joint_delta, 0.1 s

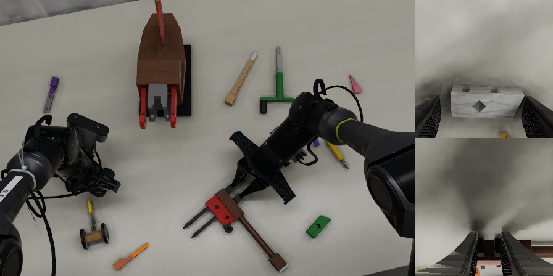R joints 17 124 -66 46 59 44, 274 -77 17, -32 55 -77, -86 -51 0, 19. L joints -13 114 -63 -1 44 19, 332 223 18, 1 0 -100, -52 -85 0, 70. Camera 76 18 904, 33 -4 -94, -13 -99 0

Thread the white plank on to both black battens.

R500500500500500500499 L499499505500500501499
